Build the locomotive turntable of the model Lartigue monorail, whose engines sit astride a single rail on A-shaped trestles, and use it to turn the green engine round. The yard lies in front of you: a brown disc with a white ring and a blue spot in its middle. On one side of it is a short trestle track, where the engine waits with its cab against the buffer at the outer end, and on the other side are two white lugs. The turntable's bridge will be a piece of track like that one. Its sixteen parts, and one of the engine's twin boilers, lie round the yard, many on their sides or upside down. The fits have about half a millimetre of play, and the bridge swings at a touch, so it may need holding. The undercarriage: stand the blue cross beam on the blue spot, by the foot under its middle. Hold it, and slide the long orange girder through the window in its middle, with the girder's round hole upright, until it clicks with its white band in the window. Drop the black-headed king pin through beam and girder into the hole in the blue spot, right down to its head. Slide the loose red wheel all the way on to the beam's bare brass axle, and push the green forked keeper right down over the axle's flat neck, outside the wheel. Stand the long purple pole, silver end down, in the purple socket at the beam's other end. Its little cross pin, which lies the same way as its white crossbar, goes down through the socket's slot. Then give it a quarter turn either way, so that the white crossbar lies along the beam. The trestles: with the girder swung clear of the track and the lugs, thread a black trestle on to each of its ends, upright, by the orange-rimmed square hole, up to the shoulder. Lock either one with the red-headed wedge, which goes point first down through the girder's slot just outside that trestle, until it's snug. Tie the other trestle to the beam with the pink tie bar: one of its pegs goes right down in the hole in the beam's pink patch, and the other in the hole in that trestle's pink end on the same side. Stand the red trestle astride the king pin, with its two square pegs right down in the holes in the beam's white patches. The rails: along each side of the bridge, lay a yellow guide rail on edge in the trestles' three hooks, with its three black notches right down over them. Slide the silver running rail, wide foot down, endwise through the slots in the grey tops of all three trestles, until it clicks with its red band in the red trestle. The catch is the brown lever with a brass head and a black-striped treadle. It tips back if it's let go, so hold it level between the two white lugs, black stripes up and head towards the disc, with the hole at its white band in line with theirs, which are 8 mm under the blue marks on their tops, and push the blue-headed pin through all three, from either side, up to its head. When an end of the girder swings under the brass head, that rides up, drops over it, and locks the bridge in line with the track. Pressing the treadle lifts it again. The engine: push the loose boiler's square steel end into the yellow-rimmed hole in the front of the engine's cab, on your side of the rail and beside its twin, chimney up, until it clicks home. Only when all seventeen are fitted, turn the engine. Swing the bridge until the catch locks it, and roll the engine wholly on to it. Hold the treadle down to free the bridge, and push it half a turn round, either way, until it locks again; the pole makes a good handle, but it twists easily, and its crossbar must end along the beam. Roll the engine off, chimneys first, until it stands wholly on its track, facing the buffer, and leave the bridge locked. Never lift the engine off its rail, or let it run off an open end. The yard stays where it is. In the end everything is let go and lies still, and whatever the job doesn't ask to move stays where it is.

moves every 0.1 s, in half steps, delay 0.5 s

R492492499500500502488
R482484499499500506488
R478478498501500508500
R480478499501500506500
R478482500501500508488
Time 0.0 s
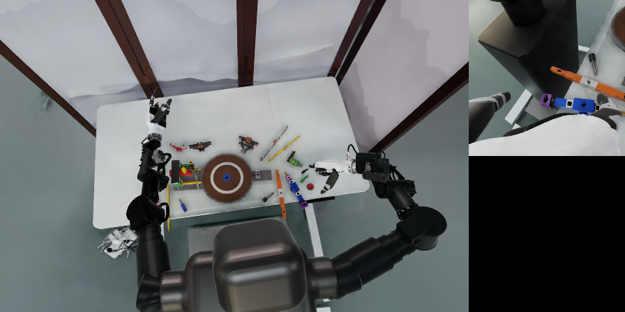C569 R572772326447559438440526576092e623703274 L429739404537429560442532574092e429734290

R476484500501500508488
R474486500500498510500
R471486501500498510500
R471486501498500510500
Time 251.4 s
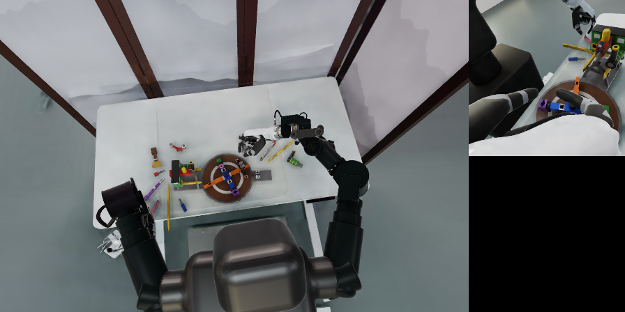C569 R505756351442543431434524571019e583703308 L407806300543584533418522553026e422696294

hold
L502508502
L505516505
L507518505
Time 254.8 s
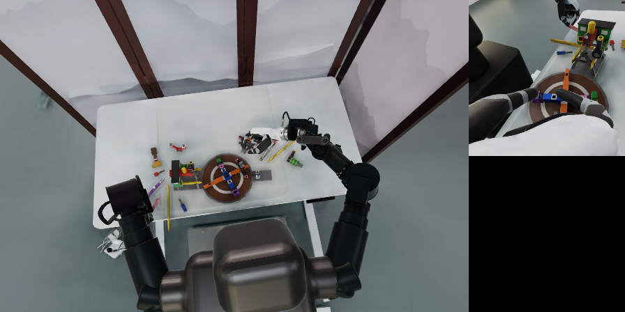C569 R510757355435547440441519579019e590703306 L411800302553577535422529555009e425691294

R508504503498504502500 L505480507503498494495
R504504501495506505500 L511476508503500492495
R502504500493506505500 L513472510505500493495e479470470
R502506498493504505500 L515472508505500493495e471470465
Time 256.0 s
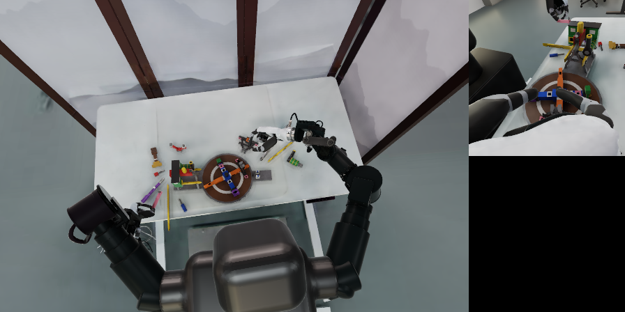C569 R515759358426540445447518583019e592706304 L418786305566564539428539558009e414674281

R501504496495506507500 L516476511503500492495
R503506496495504507500 L517476509503500492495e487484469
R501506496493504507500 L517474509503502492495e485484467
R500504498495504505500 L515478508505500493495
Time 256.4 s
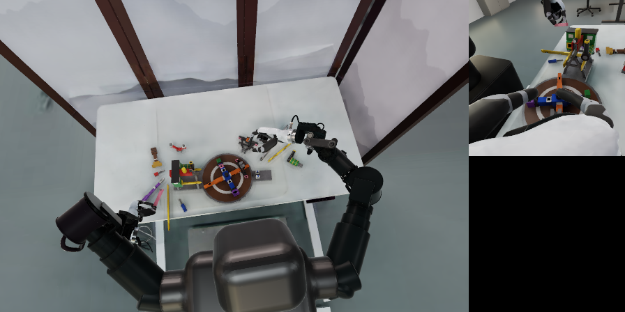C569 R514759358423534446449518584020e593708304 L421781307570559540431541560009e411670276

R501506496495504505500 L515480510505500493495
R499504496495504507500 L519480509503502492495
R499504496495504507500 L519478509503502492495
R499504496495506507500 L521478509503502492495
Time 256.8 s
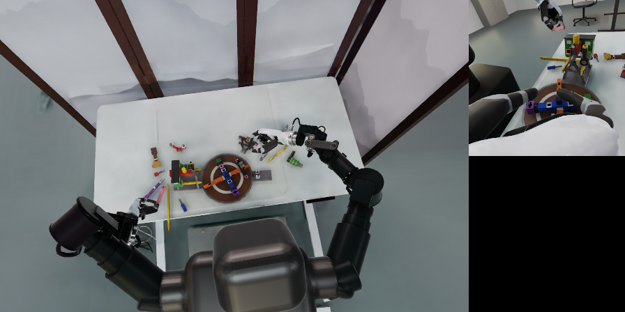C569 R514759357420528447451519585020e594709303 L424777308573555540434544561009e411667272

R501504496493506507500 L520478511503502492495
R501506494493504507500 L520478511504502490495
R501506494495504505500 L521478509504502490495
R501504496495504505500 L515482508503502494495
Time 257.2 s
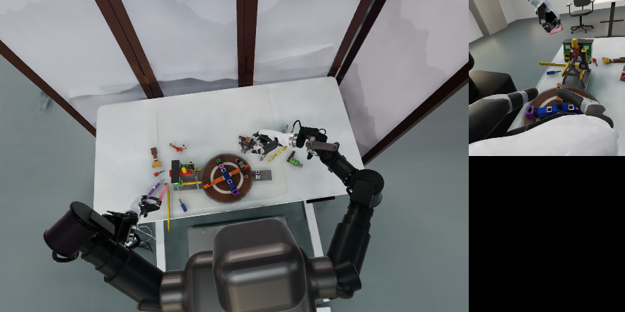C569 R514760356417523449452519586020e595711303 L428773310577550541437546563009e410665269

R500504498495504507500 L517482509503502494495
R501504496495504507500 L521482509503502492495
R499506496495506507500 L523482510505502493495
R499504496495506507500 L523482510503502492495
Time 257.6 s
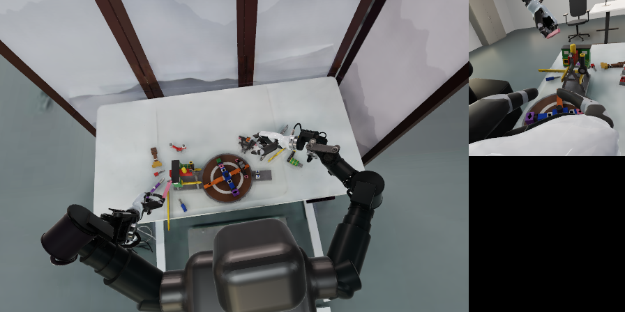C569 R513760356415517451454521586020e596713302 L432769312580544541441548564009e411663267

R501506494493504507500 L523482510504502490495
R501504494493504507500 L520482511503502492495
R499506494495504507500 L520480513505500493495
R499504496495504505500 L516484511505500495495
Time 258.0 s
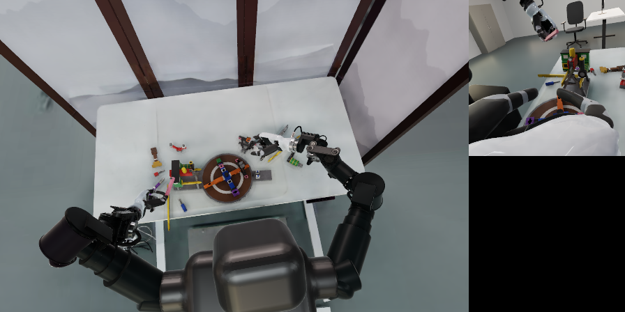C569 R513761355413511453456521587021e597714301 L436765313583540540444550566009e411662265

R501504496495504505500 L519486509503502492495
R501504496495504507500 L523486510503502492495
R501506496495506507500 L522486512503502492495
R499506494495506507500 L525486510503502492495
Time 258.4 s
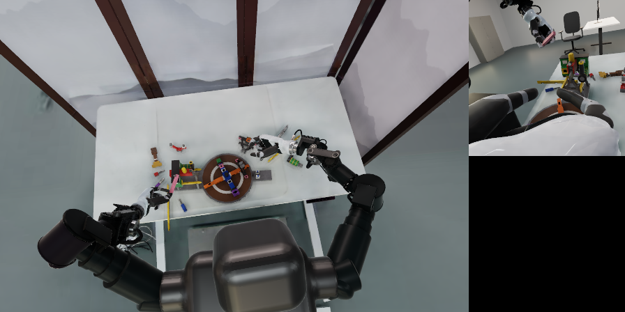C569 R513761354411505455457523587021e598716300 L440762315585534540448552568009e411661264

R499506494493504507500 L522486512503502492495
R499506496493504507500 L523488510503502492495
R499504496495504507500 L521488509503502494495
R497504493495504505500 L517490509501502494495
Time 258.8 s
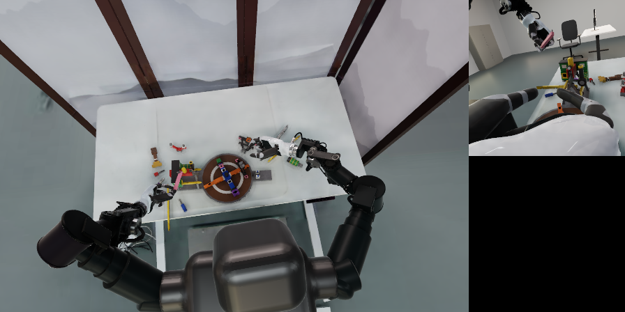C569 R513762354409500458459523588021e599717300 L444759317587528539451552570009e411661264

R497506493495504507500 L519492509501502494495
R499506494495504507500 L522494512503502494495
R499508494493504507500 L525494510503504492495
R497504493495504507500 L523494510503502492495
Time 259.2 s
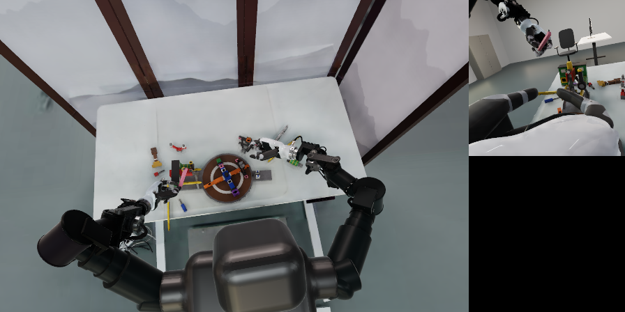C569 R512762353408494461460525588021e599719299 L449756319589523539455553572009e411661264

R495504493495504507500 L522494512503502494495
R495504493493504507500 L523494510503502494495
R495506493493504507500 L522494512503502492495
R497504493495504507500 L519496509501502494495
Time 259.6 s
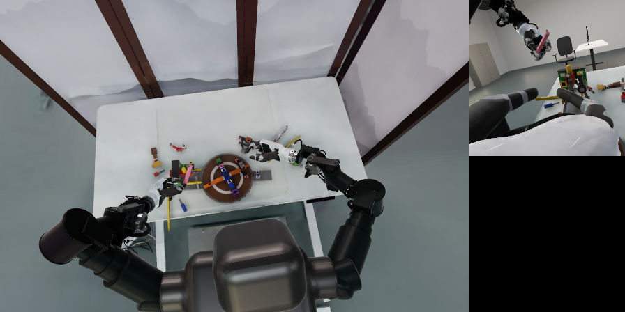C569 R512763352408488464462526589021e600721298 L454754321591517537460554574009e411662265

R497504493495504507500 L519498509501502496495
R497504493495504507500 L523498510503502494495
R495506493495504507500 L525500510503502494495e496516513
R495506493495504507500 L525502510503502494495
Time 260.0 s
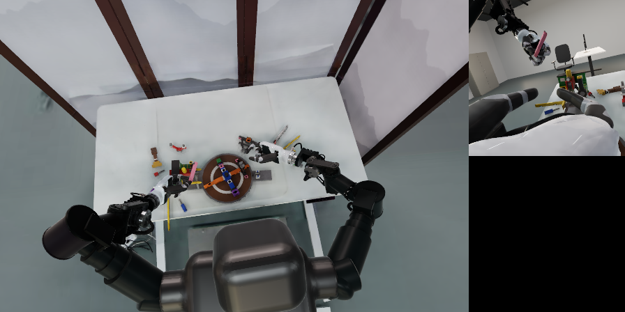C569 R512763351407482467463528589021e600723297 L459752324593512536464554576009e411663267

R495504493495504507500 L520502511501502494495
R495504493493504507500 L522502512501502494495
R495504493492504509500 L524500512503502494496
R497504493495504507500 L521502509503502494496
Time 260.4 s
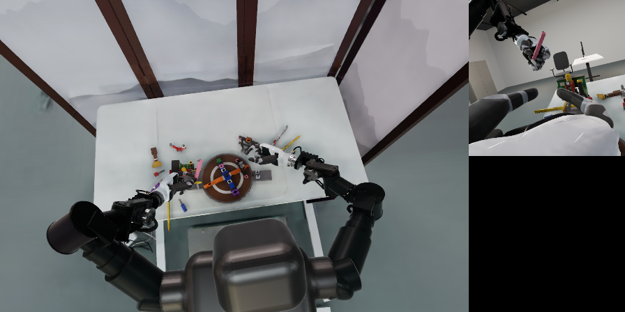C569 R511764350407477470465529589021e601724296 L464751326594507534468554578009e412664270

R495506493495504505500 L521504509e494520513
R495504495495504507500 L523506510501502496496e494522513
R495504493494504509500 L518508511501502494496
R495504493493504507500 L522510512
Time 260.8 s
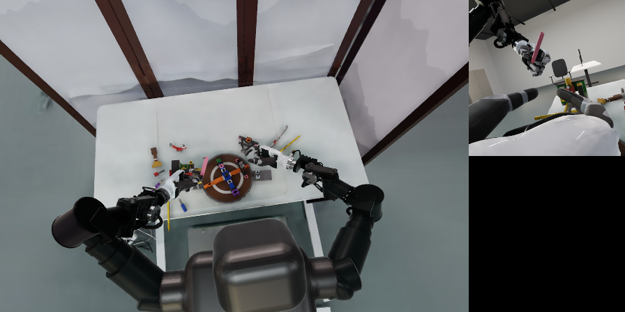C569 R511764350408471474466530589021e601726295 L470751328595502533471554579009e412667273

R495504493493504507500 L525510510501502496496
R495504493495504507500 L525508510
R495504493495504507500 L525508510501500496496
R497504495495502507500 L521506509503502496496e492524511
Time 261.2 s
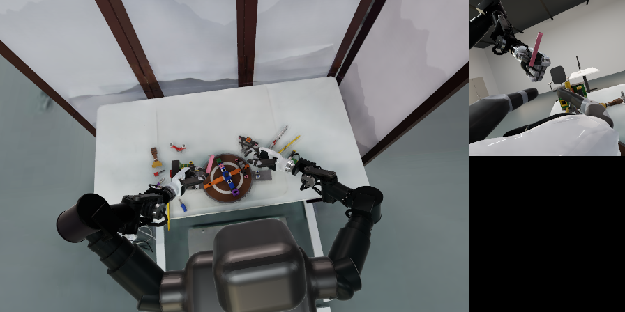C569 R510765349408466478467532589021e601728294 L475751330595498531475553581009e412670276

R497502495495504507500 L519512507e490526511
R497502495495504507500 L515516510
R495504493493504507500 L521516509
R495502495493504507500 L523516510
